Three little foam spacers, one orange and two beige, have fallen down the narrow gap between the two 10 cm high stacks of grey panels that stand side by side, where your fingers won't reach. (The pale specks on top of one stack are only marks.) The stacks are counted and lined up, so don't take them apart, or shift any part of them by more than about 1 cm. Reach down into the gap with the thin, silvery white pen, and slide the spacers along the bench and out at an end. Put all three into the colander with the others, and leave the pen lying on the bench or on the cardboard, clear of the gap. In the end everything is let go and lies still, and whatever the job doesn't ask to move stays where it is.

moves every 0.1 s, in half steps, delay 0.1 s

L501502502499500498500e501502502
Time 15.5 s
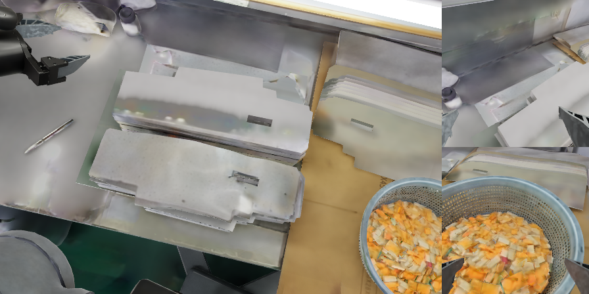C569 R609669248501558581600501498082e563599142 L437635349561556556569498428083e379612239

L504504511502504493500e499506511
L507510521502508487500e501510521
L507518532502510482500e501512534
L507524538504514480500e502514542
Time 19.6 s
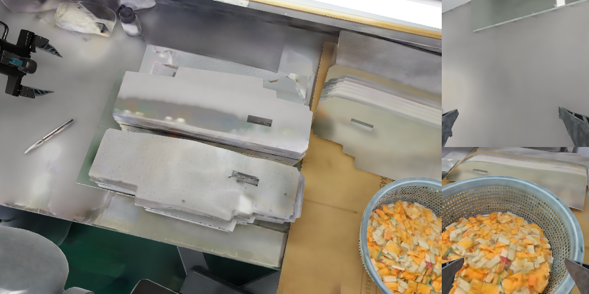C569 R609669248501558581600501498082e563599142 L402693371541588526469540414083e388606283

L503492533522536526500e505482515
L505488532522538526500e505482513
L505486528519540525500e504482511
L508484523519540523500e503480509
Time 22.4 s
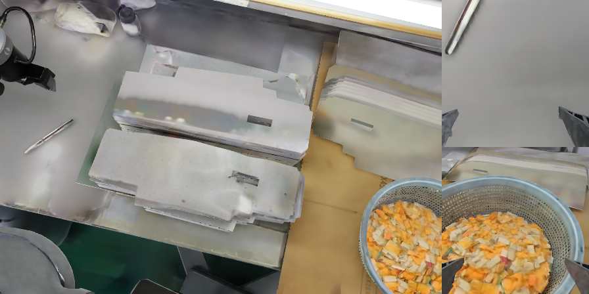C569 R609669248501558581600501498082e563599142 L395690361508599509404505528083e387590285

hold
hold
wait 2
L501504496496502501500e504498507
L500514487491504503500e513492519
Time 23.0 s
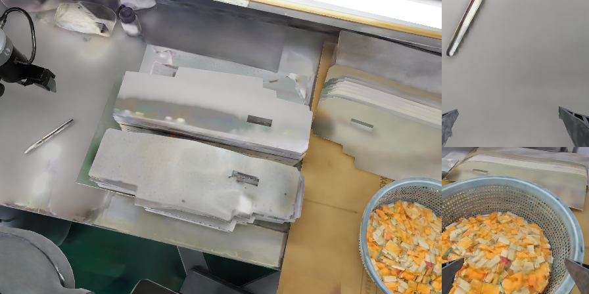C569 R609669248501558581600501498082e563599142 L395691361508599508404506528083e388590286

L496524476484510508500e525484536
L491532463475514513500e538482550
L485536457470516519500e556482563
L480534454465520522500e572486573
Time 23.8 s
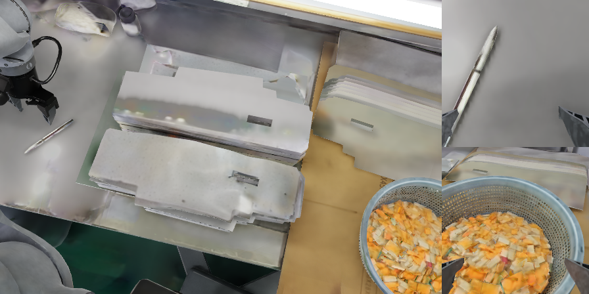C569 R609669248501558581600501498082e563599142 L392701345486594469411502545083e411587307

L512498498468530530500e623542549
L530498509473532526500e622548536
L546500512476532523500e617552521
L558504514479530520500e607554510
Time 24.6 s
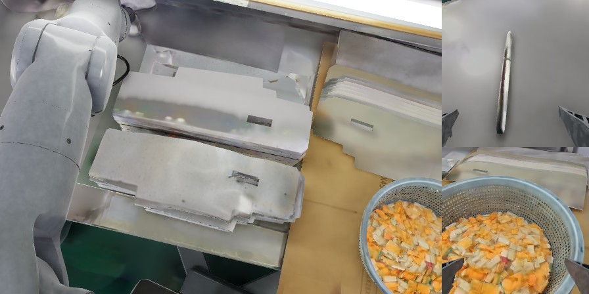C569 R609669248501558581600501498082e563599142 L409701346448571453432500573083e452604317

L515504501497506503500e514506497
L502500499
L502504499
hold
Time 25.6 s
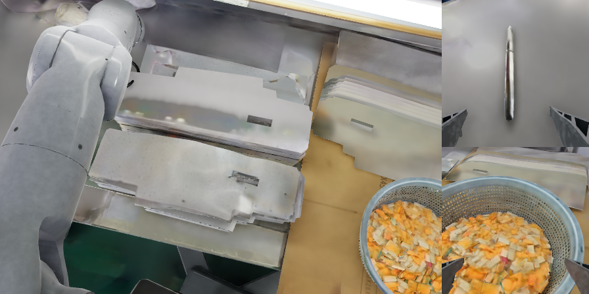C569 R609669248501558581600501498082e563599142 L411703346444569454436499577059e455607316

L497508497498500501473
L493506498498502501485
L493506498500502500495
L492506496
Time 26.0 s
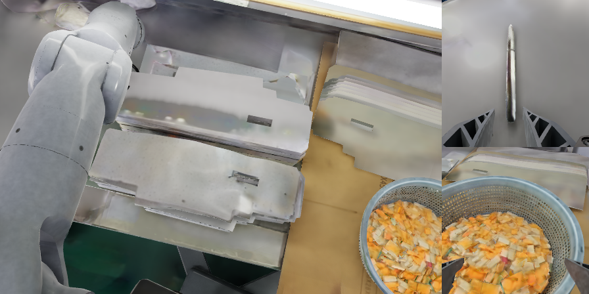C569 R609669248501558581600501498082e563599142 L411704345444569453436500577023e455608316

L496508493499500503500e511512496
L497508497e513518494
L494506500
L497506499
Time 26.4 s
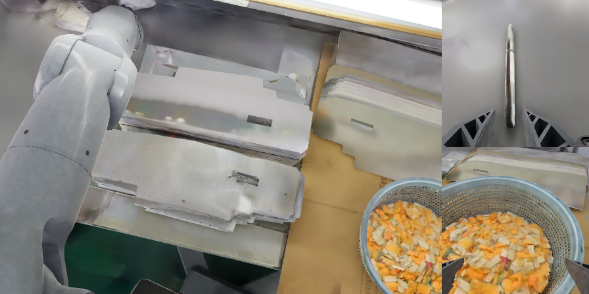C569 R609669248501558581600501498082e563599142 L409706344443568453436500577022e455610315

L500508500
L500510500
L497510499
L500500500
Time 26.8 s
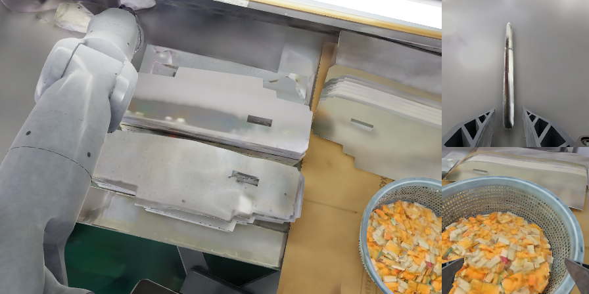C569 R609669248501558581600501498082e563599142 L409707344443568453436499577022e455612315

hold
L502498499
hold
hold
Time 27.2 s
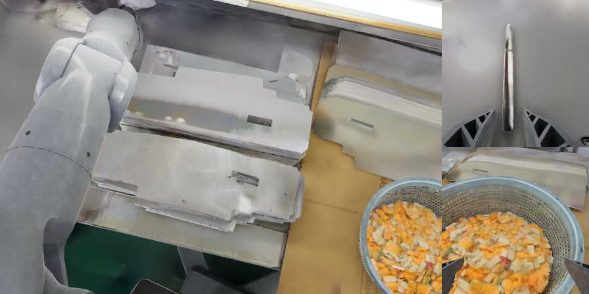C569 R609669248501558581600501498082e563599142 L408707344443567453436500577022e455612315

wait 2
L503502501500500500495
L503502501500500500495
L500504500
hold
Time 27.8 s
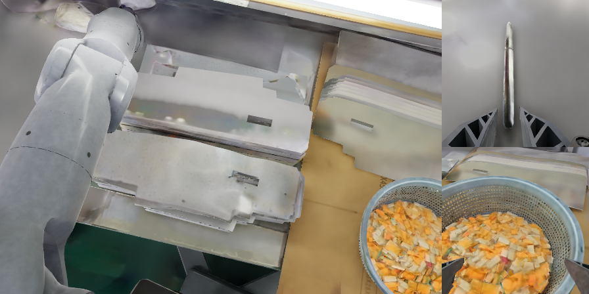C569 R609669248501558581600501498082e563599142 L409707344443568453436500577018e455612315

L500504500
L500500500
hold
hold
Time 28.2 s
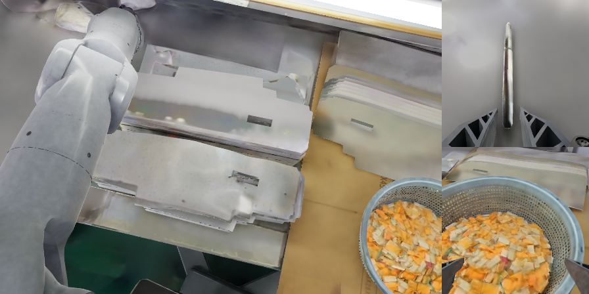C569 R609669248501558581600501498082e563599142 L409707345443567453436499577018e455612315

hold
hold
L503500501500500500482
L502500499500500500482
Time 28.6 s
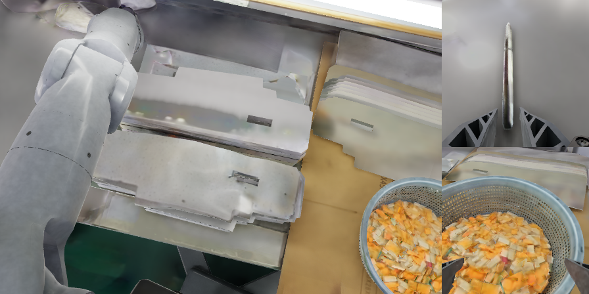C569 R609669248501558581600501498082e563599142 L409707344443567453436499577018e455612315

L500500500500500500493
L500500500500500500493
L500500500500500500493
L490468482502504495493
L481434469507508489493
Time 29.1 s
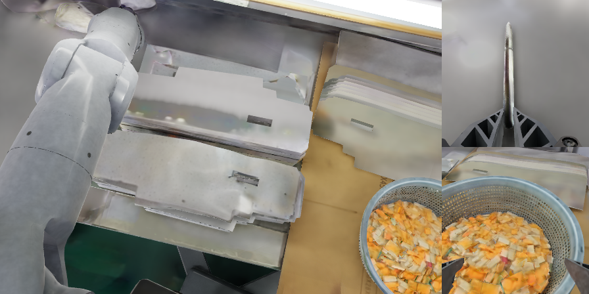C569 R609669248501558581600501498082e563599142 L408706344443568454437499578007e456608315

L503410459506514487493
L519412457504520488493
L534420457503524490493e541368471
L539420459504528492493e545380459
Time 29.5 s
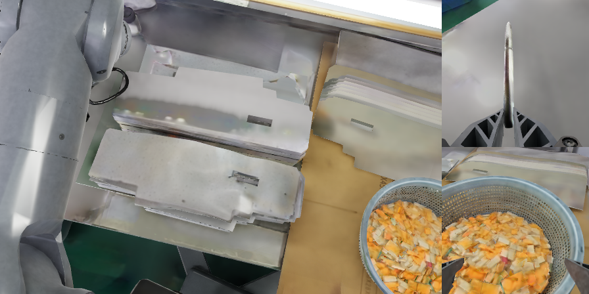C569 R609669248501558581600501498082e563599142 L408691337443574465448500585007e460579315

L537418460504530492493
L537420460504530492493
L538422462504530492493
L538422462504530492493
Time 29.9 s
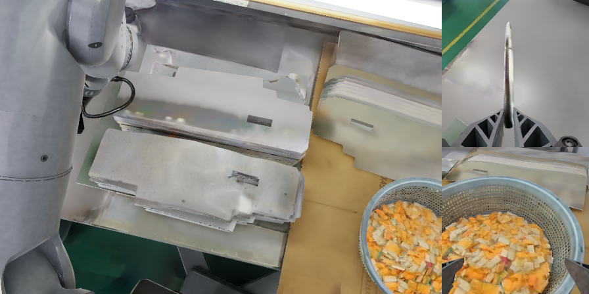C569 R609669248501558581600501498082e563599142 L416675328441578480468500595007e467557306

L522452478502516495493
L509482495
L500498500
hold
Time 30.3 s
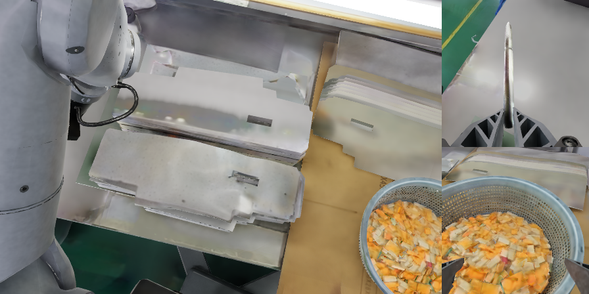C569 R609669248501558581600501498082e563599142 L420668325442580486477500597007e469546297

hold
L510500505500504500493e504500499
L542504513501510497493e507498496
L586508523502516493493e512496492
L627510530501524489493e517496488
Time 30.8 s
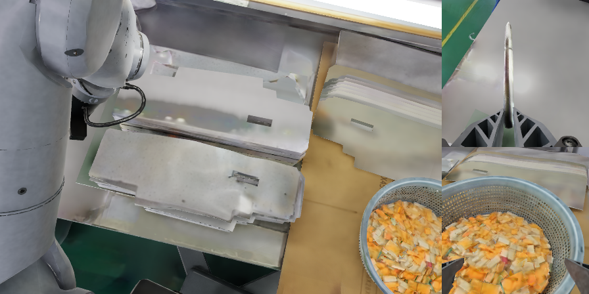C569 R609669248501558581600501498082e563599142 L426668326442581489482500598007e470546297

L659508526499528485493e521496487
L679504515500530483493e522494484
L687496501502532482493e523494481
L685490485500530483493e523494480
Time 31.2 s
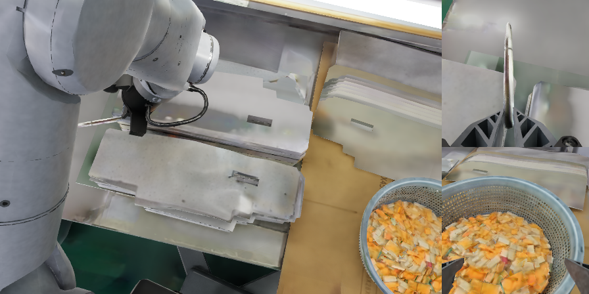C569 R609669248501558581600501498082e563599142 L458669330449586500501501600007e474545294

L671484473499528484493e521496482
L645482467499524485493e518494483
L610482469500518487493e513496487
L566488477499510492493e508498491
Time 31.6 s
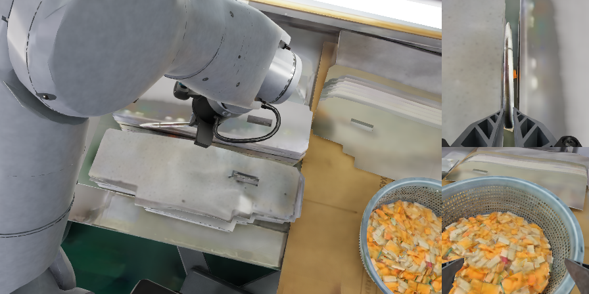C569 R609669248501558581600501498082e563599142 L490666324460591508520500598007e478544290

L526494491e503500497
L506500498
hold
hold
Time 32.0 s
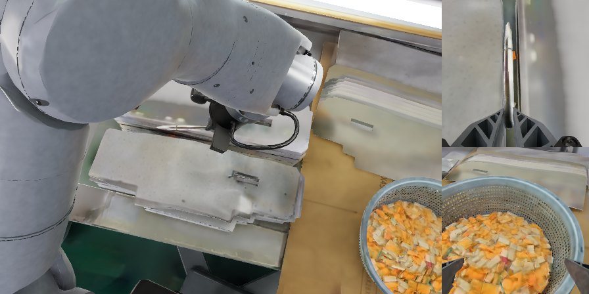C569 R609669248501558581600501498082e563599142 L495665322462592509523500597007e477544290

hold
L518506496497500486493
L536512494494500470493
L539514491490498465493
L539514491491498467493e460498520
L539514491491498467493e462502519
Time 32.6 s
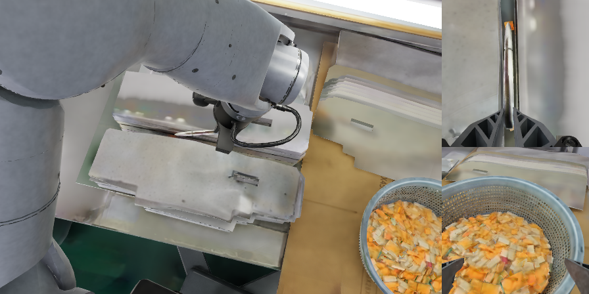C569 R609669248501558581600501498082e563599142 L502667322478597506523499597007e472543293

L537514490491498467493
L533512491491498467493
L530510490491498467493
L527508493493498467493
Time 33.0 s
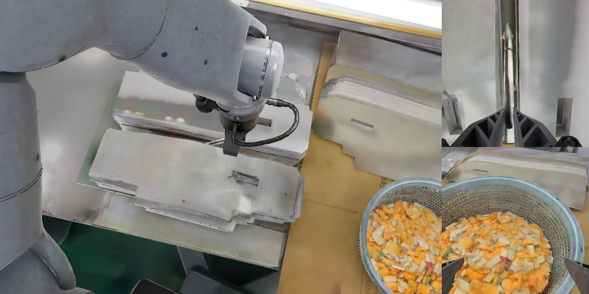C569 R609669248501558581600501498082e563599142 L512670320506600499523499597007e463545298

L523508492491500467493
L523506492491500467493
L523504494491498467493
L523504492490498465493
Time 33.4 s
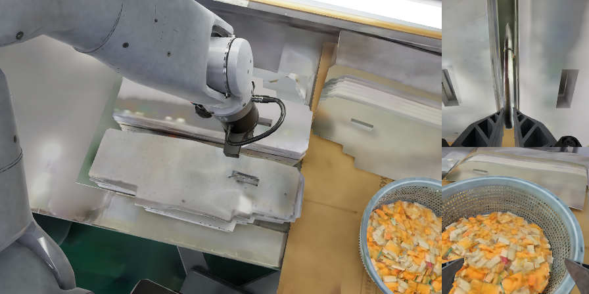C569 R609669248501558581600501498082e563599142 L518671318531595494523499597007e453548303

L523506492490498465493
L524508490493498481493
L526508491
L531504491
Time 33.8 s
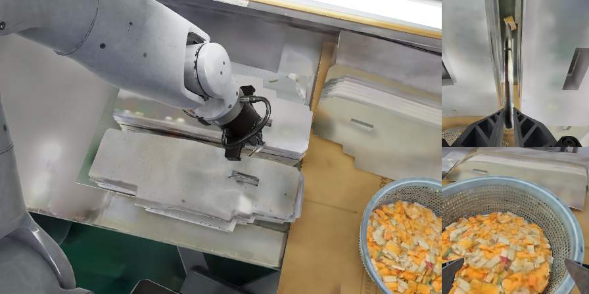C569 R609669248501558581600501498082e563599142 L523672317548587490522500598007e447553307

L525504493
L520504495
L516504497
L511502496
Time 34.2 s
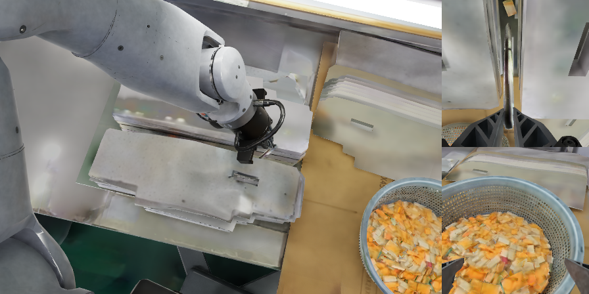C569 R609669248501558581600501498082e563599142 L528672316548587490522500598007e450555307

L509502497
L510502499
L510502499
L510502499
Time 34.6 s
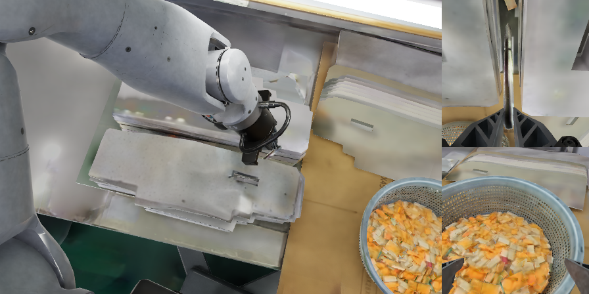C569 R609669248501558581600501498082e563599142 L530673315548587490522500598007e452555308

L508502497
hold
hold
hold
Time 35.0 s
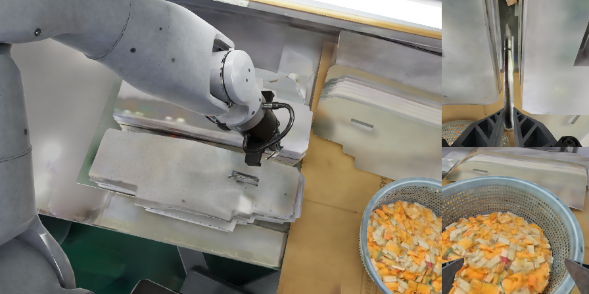C569 R609669248501558581600501498082e563599142 L531673315548587490522500598007e453556308

hold
L499508504
L496514508
L492514507
L487512506
L483506506
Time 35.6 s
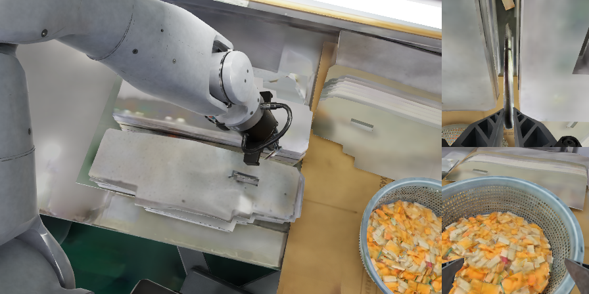C569 R609669248501558581600501498082e563599142 L531675316548587490522500598007e453557309

L479502507
L468502507
L464502506
L456502507
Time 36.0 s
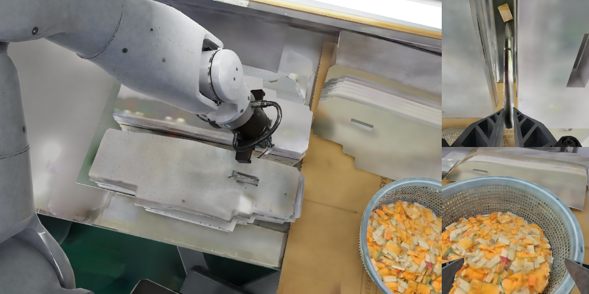C569 R609669248501558581600501498082e563599142 L526675317548587490522499597007e450557309

L451502506
L444502509
L437502509
L436502511
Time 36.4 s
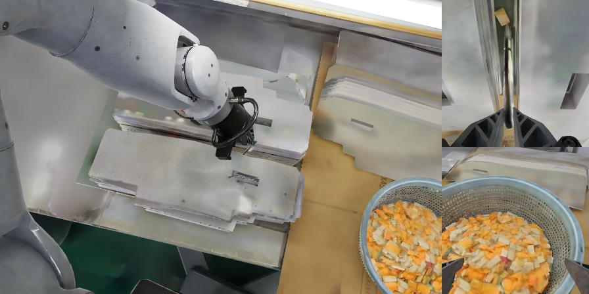C569 R609669248501558581600501498082e563599142 L517675319548587490523499597007e444555308

L436502511
L434504512
L434504512
L432504513
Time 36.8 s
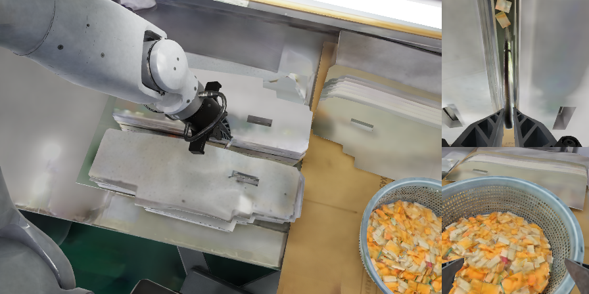C569 R609669248501558581600501498082e563599142 L505675321549587490523499597007e436554306

L432506511
L432506511
L429508510498498505493
L429508510
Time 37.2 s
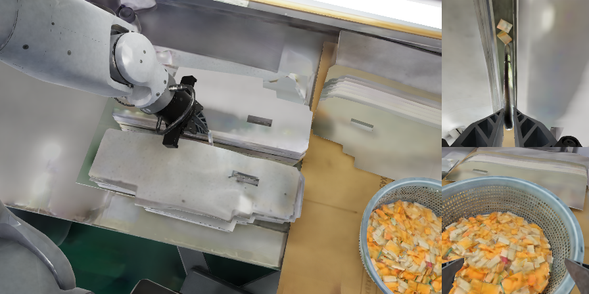C569 R609669248501558581600501498082e563599142 L493675324549587490523499597007e429553304

L432506511
L436502511
L438500515
L439500514
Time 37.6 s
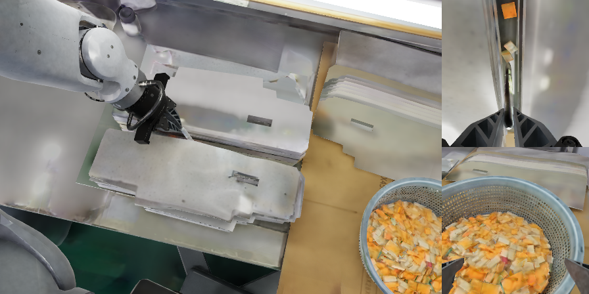C569 R609669248501558581600501498082e563599142 L480676326547588489523500597007e424553301

L439500514
L439500514
L440500516
L463500510
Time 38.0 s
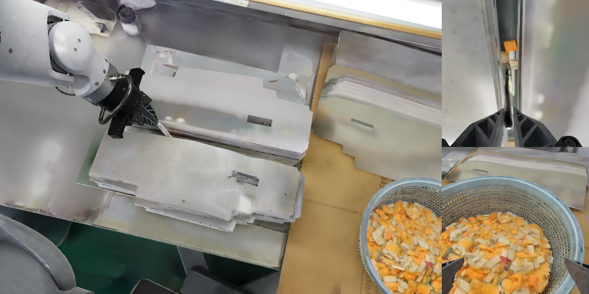C569 R609669248501558581600501498082e563599142 L469676329547588489523500597007e419553299

L468500507
L466500505
L465500508
L477500506
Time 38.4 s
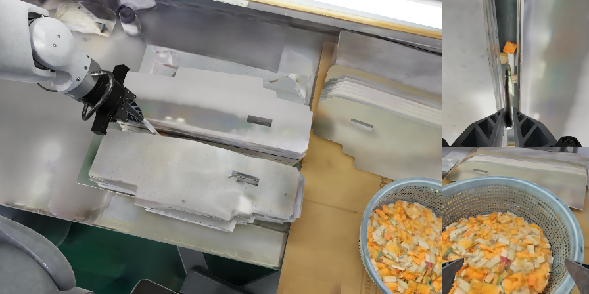C569 R609669248501558581600501498082e563599142 L461676331547588489522500598007e416554298

L480500505
L482500502501500502493
L482502502
L485502501
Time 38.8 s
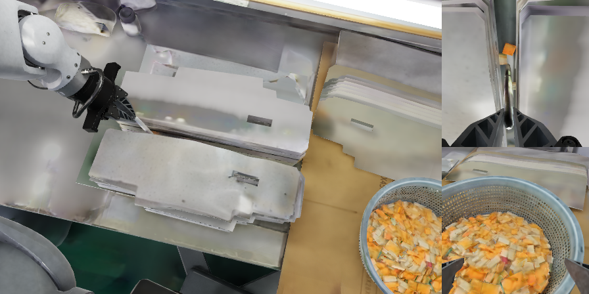C569 R609669248501558581600501498082e563599142 L457676332546588490522500598007e415554297

L485500501
L487500500
L487500500
L489502499501500502493
